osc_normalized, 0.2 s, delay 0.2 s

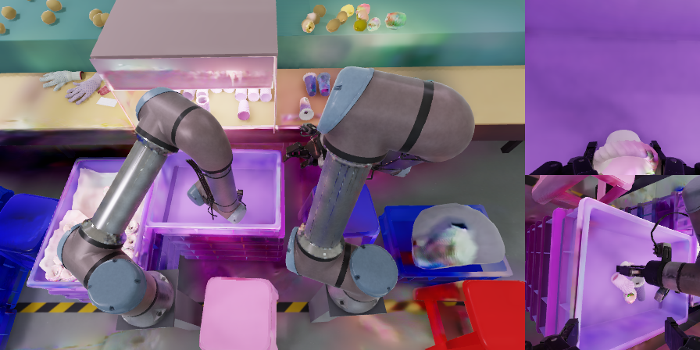R 458 -174 1, 8 63 -77, 0 77 63, 87. L 443 99 -276, 0 0 -100, 6 100 0, 56. Camera -150 -45 937, 51 -1 -86, -6 -100 -2

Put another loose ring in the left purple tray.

[0.000, 0.000, 0.000, 0.000, 0.000, 0.000, -1.00, 0.001, 0.053, 0.273, 0.000, 0.000, 0.000, 0.64]
